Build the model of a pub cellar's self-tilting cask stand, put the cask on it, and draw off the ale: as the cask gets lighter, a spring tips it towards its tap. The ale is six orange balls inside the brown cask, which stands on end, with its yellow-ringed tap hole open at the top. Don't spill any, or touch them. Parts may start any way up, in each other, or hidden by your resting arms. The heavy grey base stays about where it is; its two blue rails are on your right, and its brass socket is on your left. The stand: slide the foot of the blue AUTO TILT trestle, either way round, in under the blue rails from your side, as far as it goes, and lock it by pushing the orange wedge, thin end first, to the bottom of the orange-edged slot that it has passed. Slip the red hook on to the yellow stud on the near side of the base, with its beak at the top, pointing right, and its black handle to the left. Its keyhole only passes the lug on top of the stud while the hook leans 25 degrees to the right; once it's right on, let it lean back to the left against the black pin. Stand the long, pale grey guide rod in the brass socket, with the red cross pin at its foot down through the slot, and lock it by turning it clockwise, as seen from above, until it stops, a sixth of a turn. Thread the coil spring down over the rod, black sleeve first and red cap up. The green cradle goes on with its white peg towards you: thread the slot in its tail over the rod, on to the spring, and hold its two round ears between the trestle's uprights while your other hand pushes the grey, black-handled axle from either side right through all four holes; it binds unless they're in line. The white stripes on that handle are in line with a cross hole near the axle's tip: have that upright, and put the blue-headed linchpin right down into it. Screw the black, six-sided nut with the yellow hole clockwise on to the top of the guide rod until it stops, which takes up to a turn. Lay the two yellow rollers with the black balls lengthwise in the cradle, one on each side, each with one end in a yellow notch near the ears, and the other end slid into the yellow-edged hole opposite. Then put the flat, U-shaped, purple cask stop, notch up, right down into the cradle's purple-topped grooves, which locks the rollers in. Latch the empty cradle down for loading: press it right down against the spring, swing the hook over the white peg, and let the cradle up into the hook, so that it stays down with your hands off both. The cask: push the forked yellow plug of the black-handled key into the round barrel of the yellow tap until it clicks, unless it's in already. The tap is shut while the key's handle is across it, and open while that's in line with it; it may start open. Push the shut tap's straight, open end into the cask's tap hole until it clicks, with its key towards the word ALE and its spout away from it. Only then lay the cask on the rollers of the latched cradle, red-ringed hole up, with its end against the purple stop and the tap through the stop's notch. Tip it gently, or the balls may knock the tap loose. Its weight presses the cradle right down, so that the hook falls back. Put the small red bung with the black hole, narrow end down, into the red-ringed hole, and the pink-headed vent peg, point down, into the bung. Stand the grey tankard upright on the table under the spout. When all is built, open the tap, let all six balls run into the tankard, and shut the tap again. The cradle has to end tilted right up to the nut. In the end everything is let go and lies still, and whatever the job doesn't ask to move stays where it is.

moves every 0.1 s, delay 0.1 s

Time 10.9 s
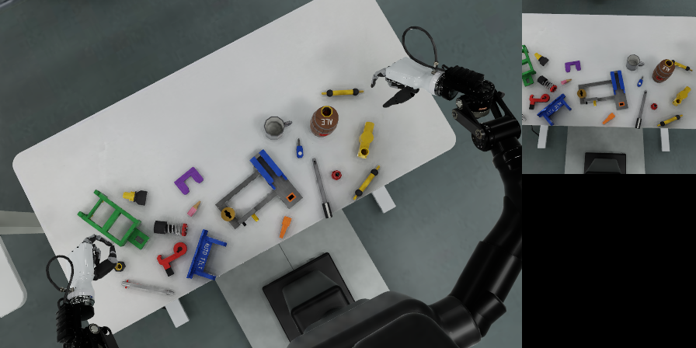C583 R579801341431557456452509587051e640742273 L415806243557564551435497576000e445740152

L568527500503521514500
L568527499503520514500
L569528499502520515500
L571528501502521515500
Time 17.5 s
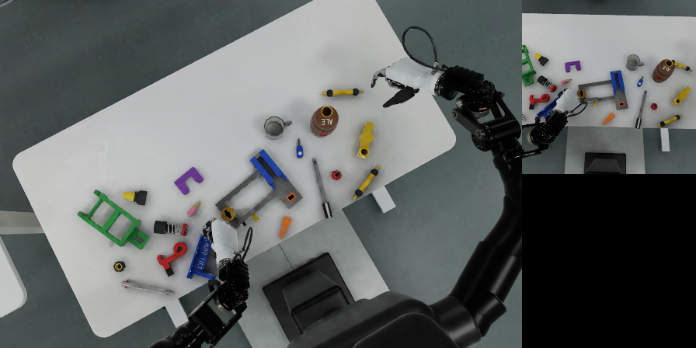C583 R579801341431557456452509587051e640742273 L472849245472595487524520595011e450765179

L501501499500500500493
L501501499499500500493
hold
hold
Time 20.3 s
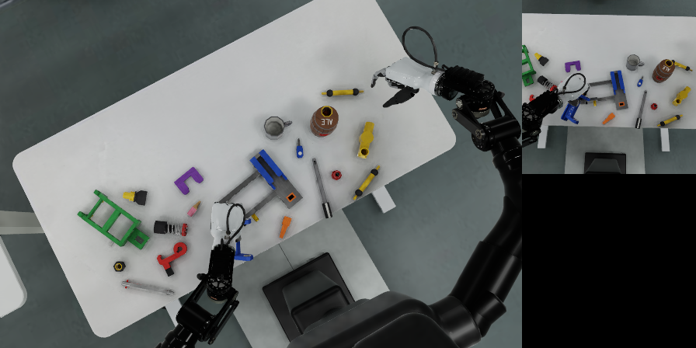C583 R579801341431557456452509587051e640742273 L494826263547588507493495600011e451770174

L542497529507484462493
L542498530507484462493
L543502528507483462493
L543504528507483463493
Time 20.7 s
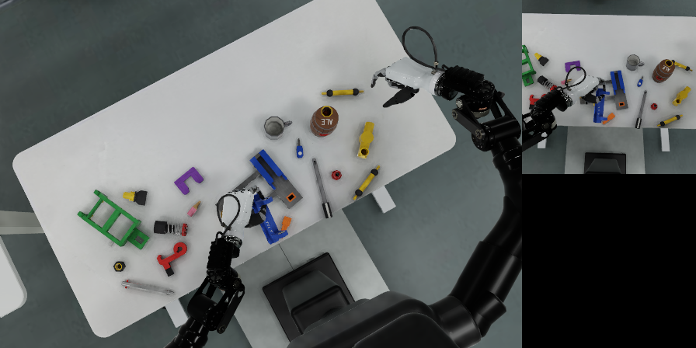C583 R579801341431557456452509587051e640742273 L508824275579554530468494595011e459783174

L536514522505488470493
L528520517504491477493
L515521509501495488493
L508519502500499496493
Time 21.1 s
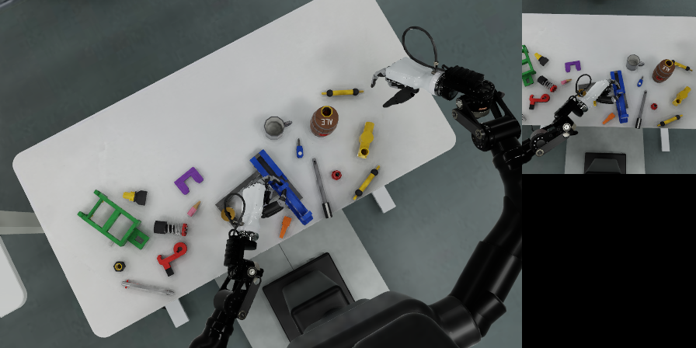C583 R579801341431557456452509587051e640742273 L520830283586519547452503588011e473796175

L503510500
L503503499e499498503
L503499501e497497503
hold
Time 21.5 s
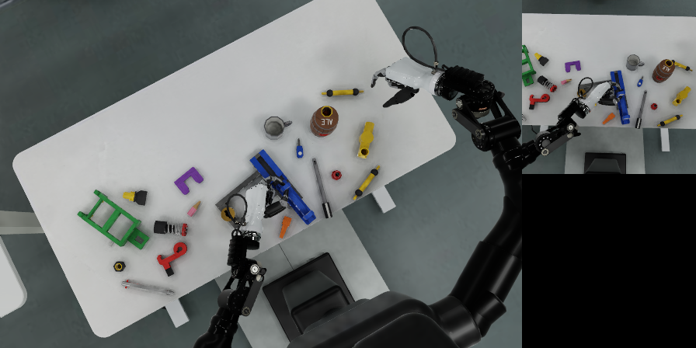C583 R579801341431557456452509587051e640742273 L521834284586517548451504587011e475798175

hold
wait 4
L499502501
L498505502
L497506502500499501493
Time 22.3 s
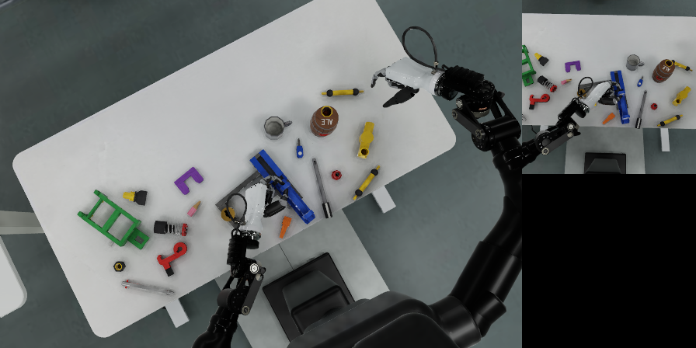C583 R579801341431557456452509587051e640742273 L521835284586517548451504587011e475797176

L498505503
L499503502
L499502500
hold
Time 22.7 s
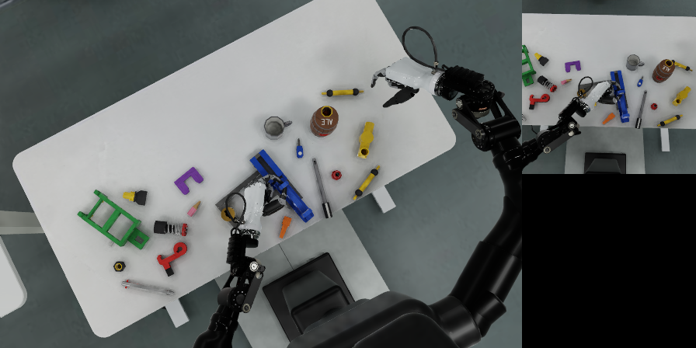C583 R579801341431557456452509587051e640742273 L520836285586518548450503587011e476798177

hold
L500502500
L499503500
L499504501
L499504501
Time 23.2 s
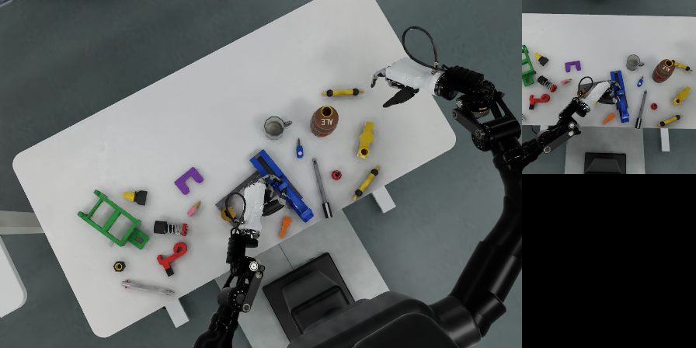C583 R579801341431557456452509587051e640742273 L520837285586518548451503587011e476798177

L498503501
L500500500
hold
hold
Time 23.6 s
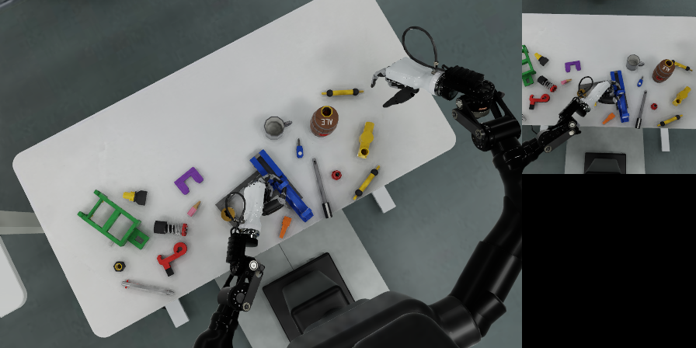C583 R579801341431557456452509587051e640742273 L520837285586518548451503587011e476798177

hold
hold
L500500500501500500520
L500500500501500500520
L500500500500500500511
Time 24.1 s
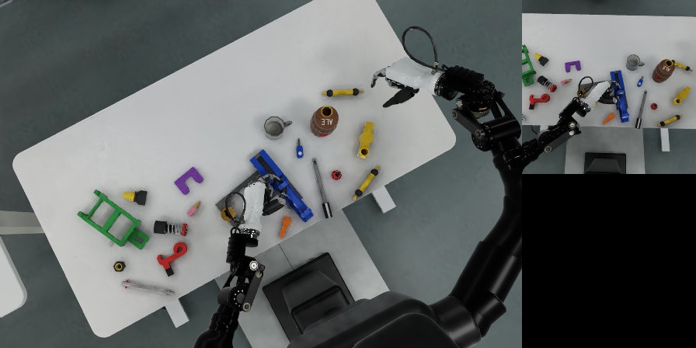C583 R579801341431557456452509587051e640742273 L520837285586518548451503587015e476798177

L499501500500500500505
hold
hold
hold
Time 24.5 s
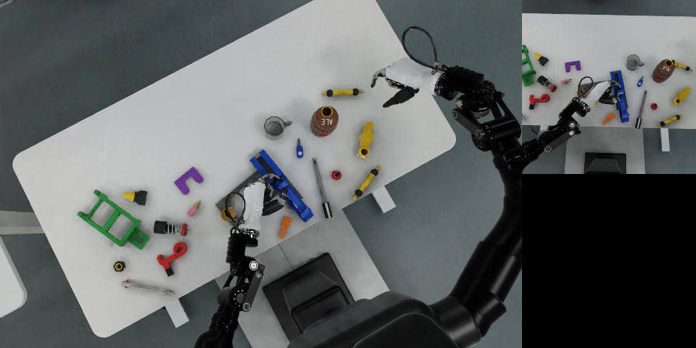C583 R579801341431557456452509587051e640742273 L520837285586518548451502587020e476798177

L496493498
L492486496
L489485496
L490487496
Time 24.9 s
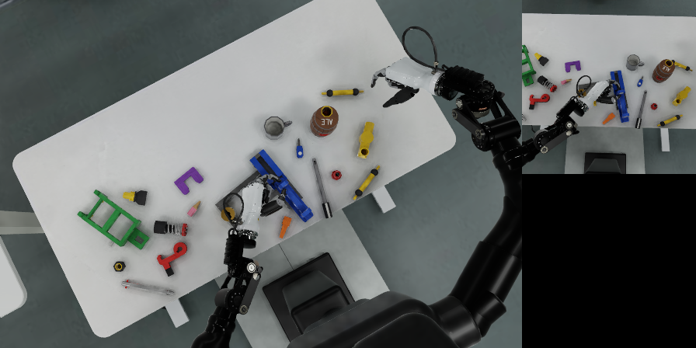C583 R579801341431557456452509587051e640742273 L518833284586517548451502587020e474797176

L494493497
L497498499
hold
hold
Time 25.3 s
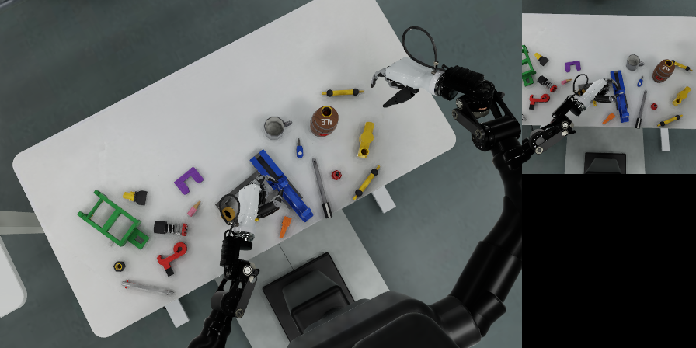C583 R579801341431557456452509587051e640742273 L516831283586518548451502587021e472796174

hold
L504491494501505503476
L510482488502511507476
L524473479505520515500
L535469471507527520500
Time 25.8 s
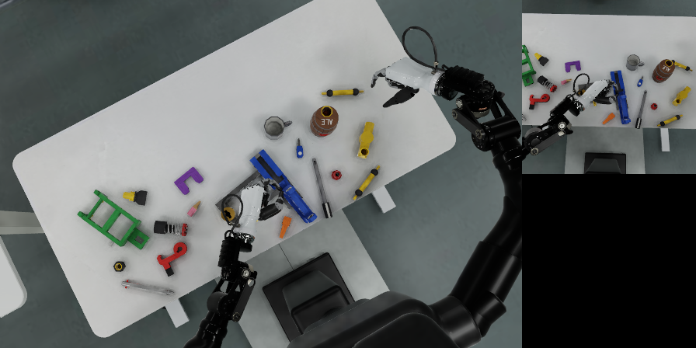C583 R579801341431557456452509587051e640742273 L520826279589524538462497592000e468793174

L540475468509530524500
L539485467510529526500
L535495466510528527500
L529501467511528528500
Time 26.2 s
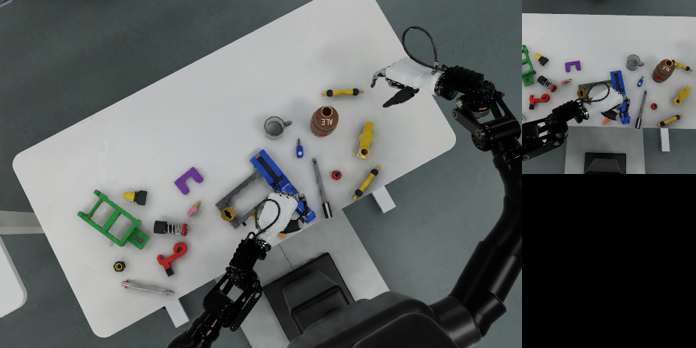C583 R579801341431557456452509587051e640742273 L537818266585553504508480598000e460783179

L520507471512526529500
L514510473513525529500
L507514478514524529500
L502515482515524529500
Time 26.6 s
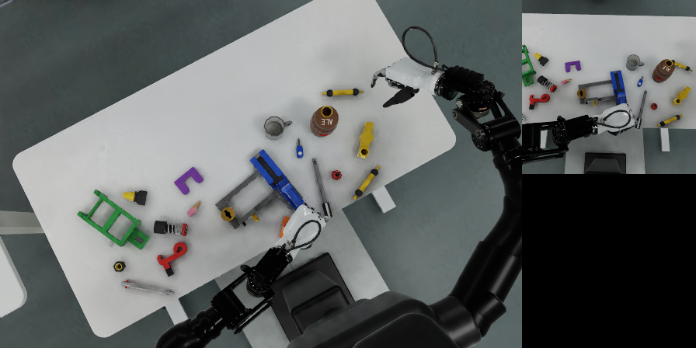C583 R579801341431557456452509587051e640742273 L544822254552585490552478582000e459774188

L497516488516523530500e505475525
L495516493517523529500e508475527
L492515501518522529500
L490514506519521529500
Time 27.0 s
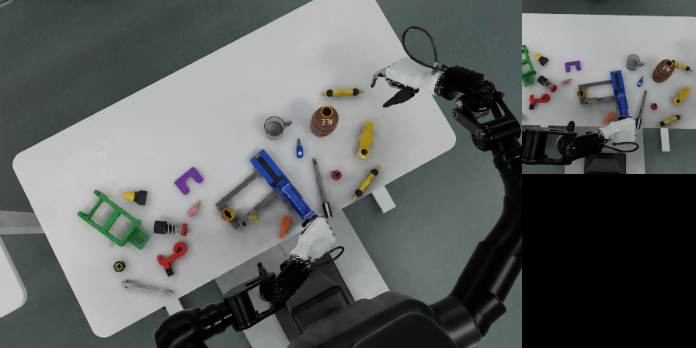C583 R579801341431557456452509587051e640742273 L541830250508600503583492555000e461765198

L495514514519521528500
L499515520519521527500e535473537
L504517523516517522500e541478535
L508517525514514518500
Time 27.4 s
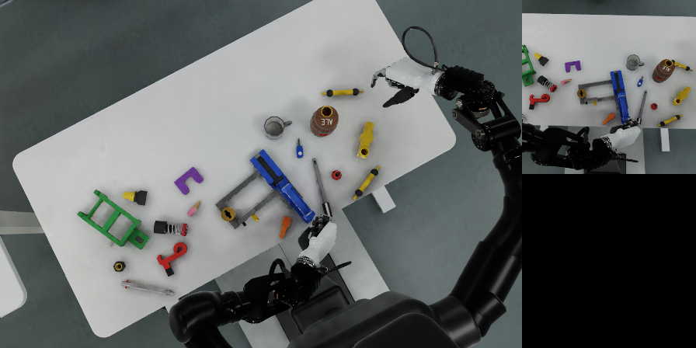C583 R579801341431557456452509587051e640742273 L539836256473591532594517531000e470757209

L504516517507507509500
L499514511502503503500
L497507506e510494505
L500502502e508494504
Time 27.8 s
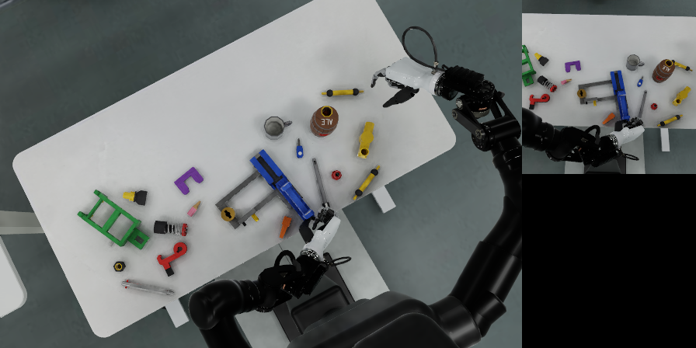C583 R579801341431557456452509587051e640742273 L539842263466584542594526524000e480755216

hold
hold
hold
L499500502
L497500505
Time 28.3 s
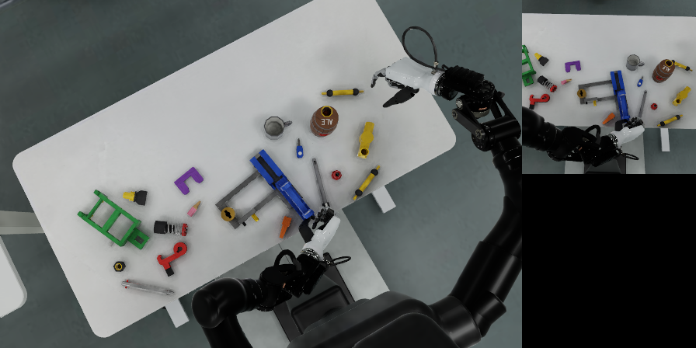C583 R579801341431557456452509587051e640742273 L539843263466584543594526523000e482754217

L495500506
L493500506e509487505
L492500508e510485506
L493499510
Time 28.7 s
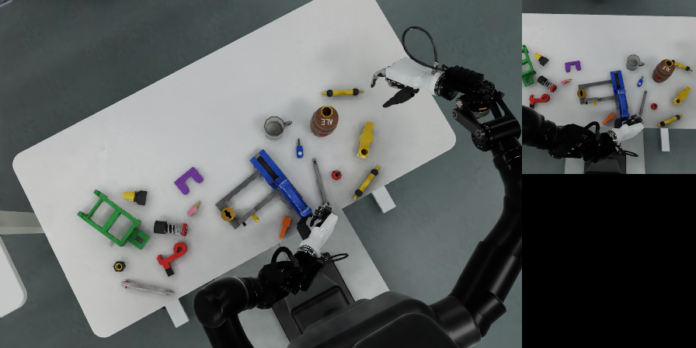C583 R579801341431557456452509587051e640742273 L538843265467584542594525523000e483751217

L489499514
L485499516
L482499517
L483499517e504490502
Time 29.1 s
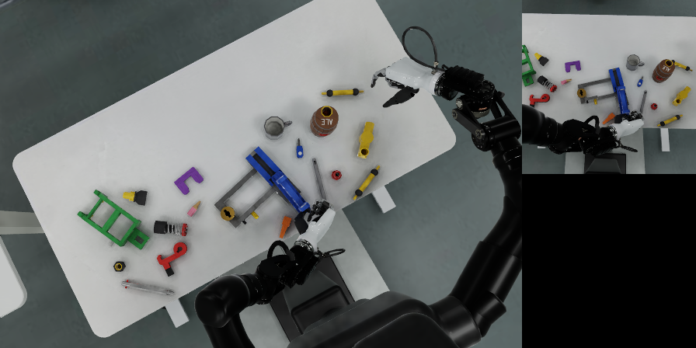C583 R579801341431557456452509587051e640742273 L535843269468585542594525522000e484749218

L484498517e506490503
L485497518
L485499517
L484499516
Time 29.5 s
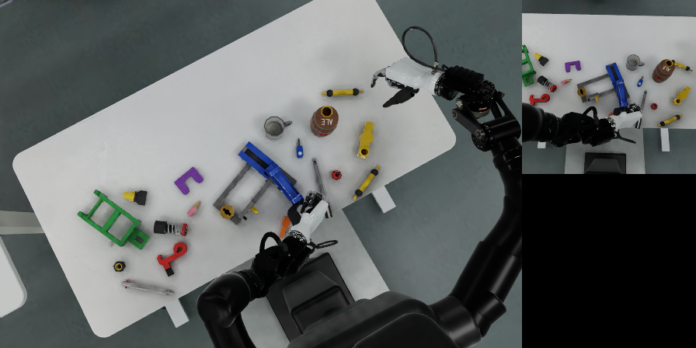C583 R579801341431557456452509587051e640742273 L531843274468585542594525522000e484747218

L484499515
L485499514
L489499509e503496501
L492499505e504496502
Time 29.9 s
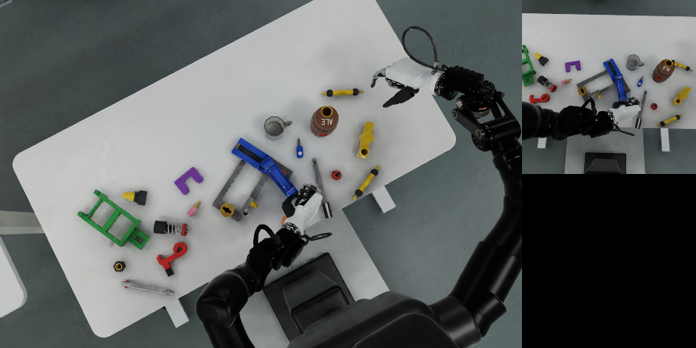C583 R579801341431557456452509587051e640742273 L527843278467585542594525522000e484747218

L497499504
L498499503
L497499503
L497499502
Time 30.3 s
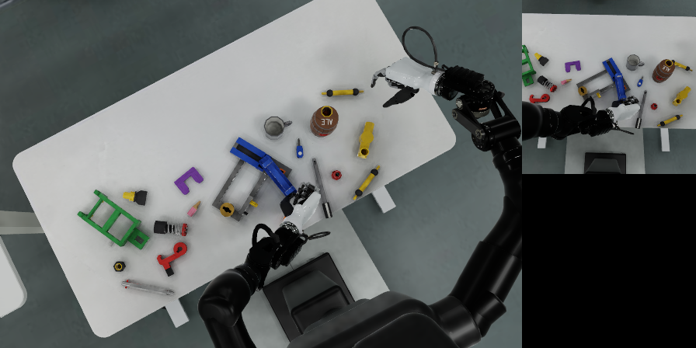C583 R579801341431557456452509587051e640742273 L526843279467584543594526523000e485746219

L497499502
L497499502
L498499502
L497499503
L496499504
L496500503
L496500503
L495500503
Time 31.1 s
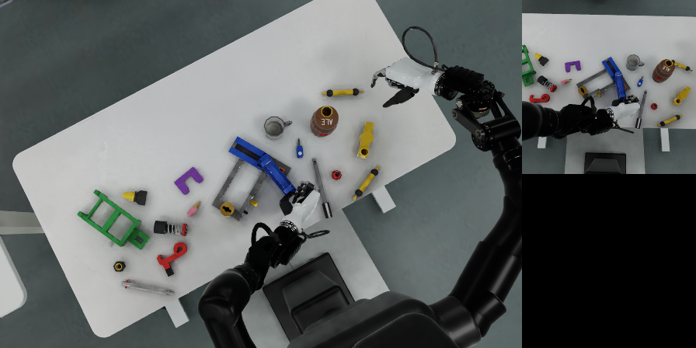C583 R579801341431557456452509587051e640742273 L525843280467584543594525523000e485746219

L495500503
L496501502
L498501501
hold
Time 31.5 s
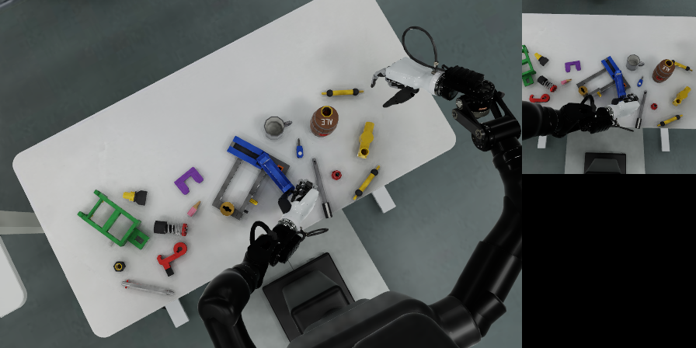C583 R579801341431557456452509587051e640742273 L525842281467584543594525523000e485746218

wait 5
L501497497
L503493495
L505491494
L507491493
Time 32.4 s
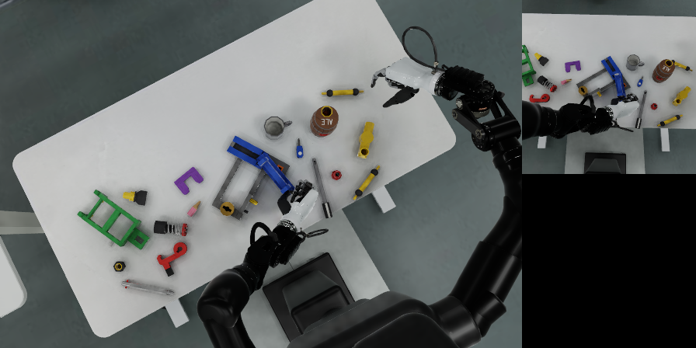C583 R579801341431557456452509587051e640742273 L524841280465583543593527524000e484744218

L506495495
L504499497
L503501497
L503501497
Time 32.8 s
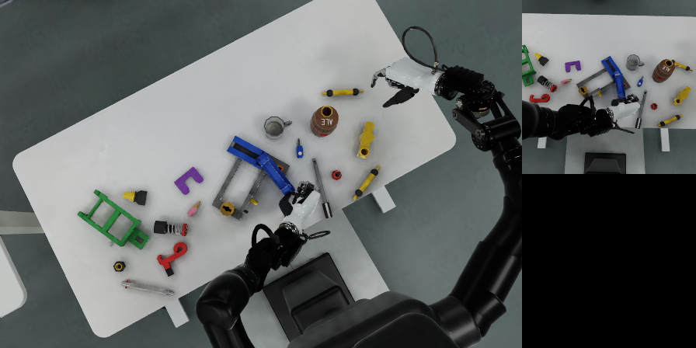C583 R579801341431557456452509587051e640742273 L525839280465583543593526524000e484743218

L503501497
L503501498
L503500499
L502500499
hold
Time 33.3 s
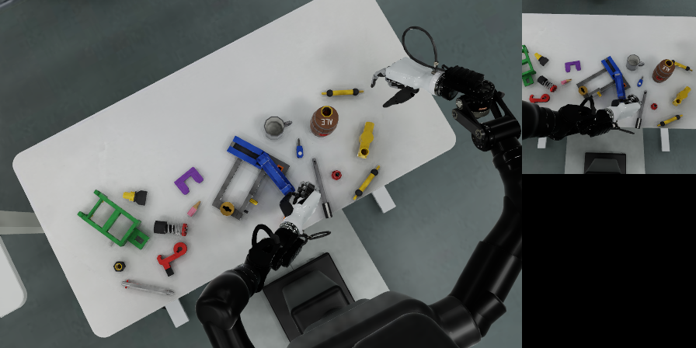C583 R579801341431557456452509587051e640742273 L525839279466583543594526524000e484743218

hold
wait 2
R492504492501499501479 L490497494500498498500
R485509483502498501479 L479494488500495496500
R475516469502497501493 L458489482499491494500
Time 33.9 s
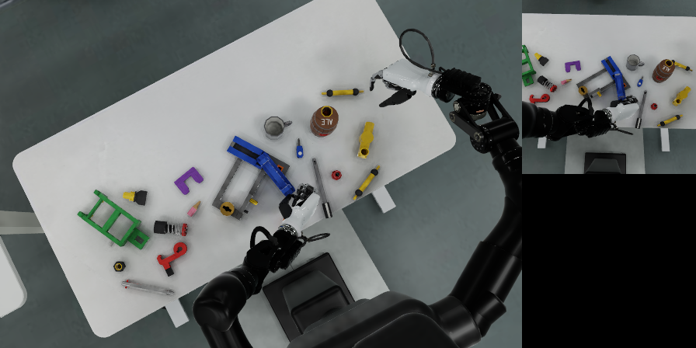C583 R576802339431557456451507587035e641743272 L524838277467585542594524525000e481741216

R467520460503496501500 L446485477499488492500
R463523453503495501500 L438480475499484490500
R462523452503495501500 L438478474498482488500e461476463
R461523451502495501500 L437475475498481487500e465475457
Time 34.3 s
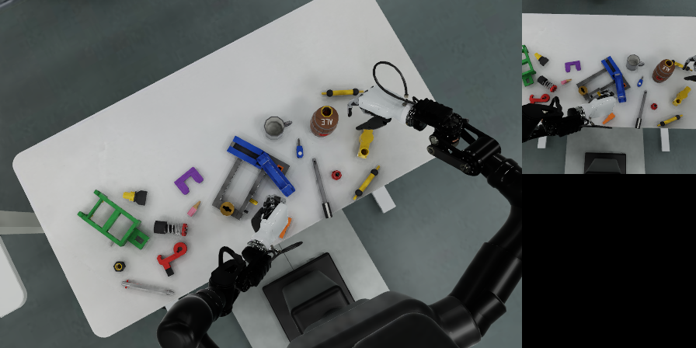C583 R562810323432559456446501584031e644744270 L503832267473590534590512542000e466735205

R459524450502494502500 L438474475499480487500
R457524450503494502500 L438474475498479486500
R457524449503494502500 L439473474498478485500
R460521452502494502500 L439470475498477484500
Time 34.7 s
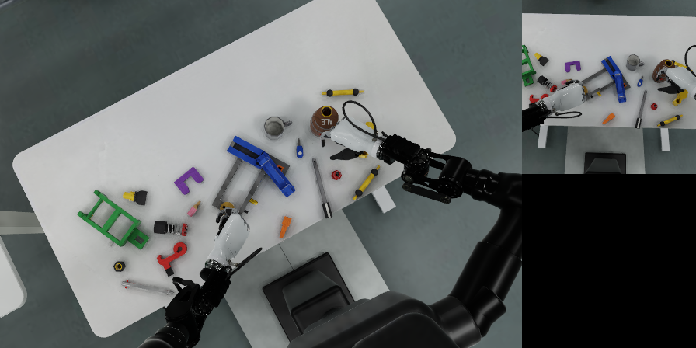C583 R544820302434560455440494580031e640751273 L476820254486596524573494569000e453725182

R464519457501495501500 L441470475498477484500
R473513469501496501500 L440468478499475484500
R481509477500497501500 L440467478498474483500e496501437
R491505489 L442464478498474482500e500506440
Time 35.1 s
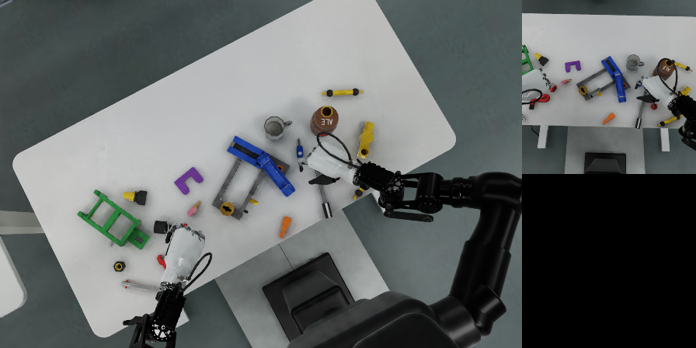C583 R533826289436560453436492577031e633757275 L453808243504599516541484590000e449722159

R497501495 L443461479499472480500
R500500499 L452462484499472481500
L461464488498473482500
L480472496499481487500
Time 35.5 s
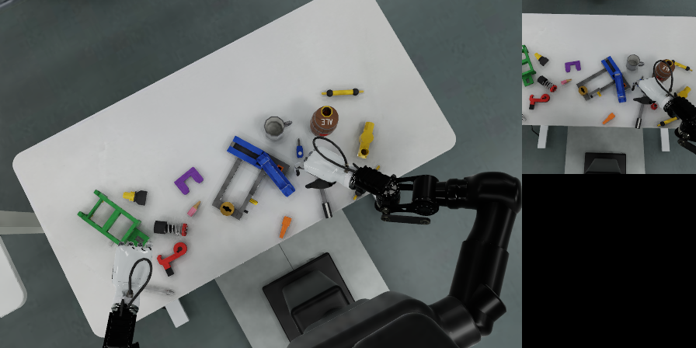C583 R533827288436560452436493576031e632758275 L435796236524595518502482598000e450724142

L492480502500488492500
L498490502500494496500
L498496501
hold
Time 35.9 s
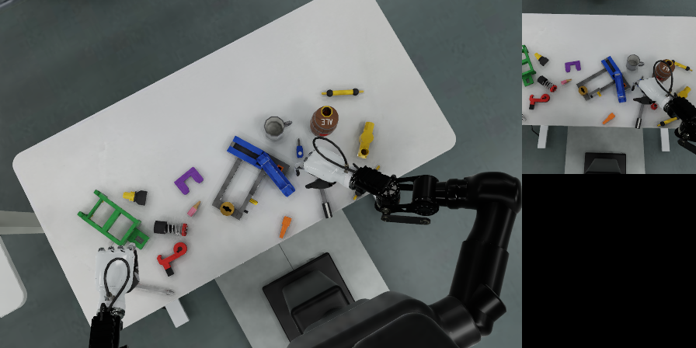C583 R533827288436560452436492576031e631758275 L431789236531593521485483597000e451724139

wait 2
R491503496
R483506491
R476510486
R473514486
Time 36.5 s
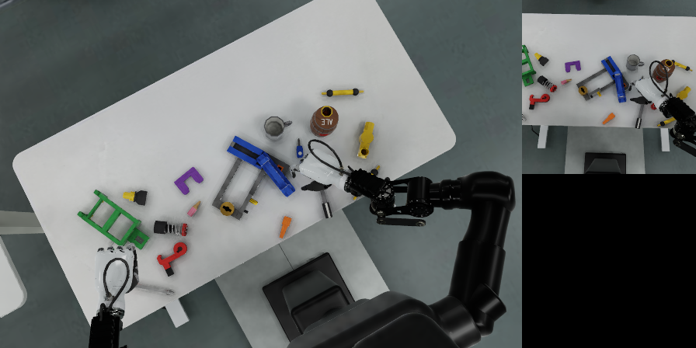C583 R529828286436560453436492577031e628761276 L431789236531593521485483597000e451725139

R480517489
R488517492
R494516496
R496514497
